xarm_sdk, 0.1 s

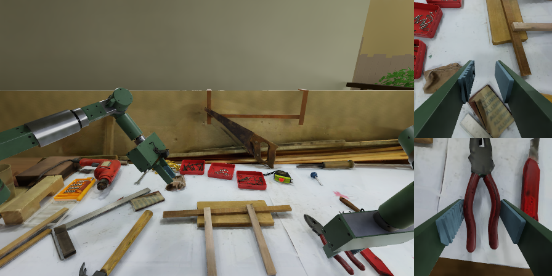R 470 -306 39, 42 6 -91, 13 -99 0, 50. L 715 125 88, -6 -57 -82, -100 9 1, 30. Base. Camera 125 0 429, 95 0 -32, 0 -100 0
right.set_servo_cartesian([469.9, -306.5, 39.2, -179.7, -25.1, 7.2])
right.set_gripper_position(495)
left.set_servo_cartesian([715.5, 125.5, 87.9, 179.3, -34.7, -94.5])
left.set_gripper_position(298)
base.move(0.0, 0.0, 0.0)

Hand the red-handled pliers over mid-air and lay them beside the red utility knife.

right.set_servo_cartesian([469.9, -306.1, 21.5, -179.7, -25.0, 7.3])
right.set_gripper_position(74)
left.set_servo_cartesian([715.5, 125.5, 87.9, 179.2, -34.7, -94.5])
left.set_gripper_position(287)
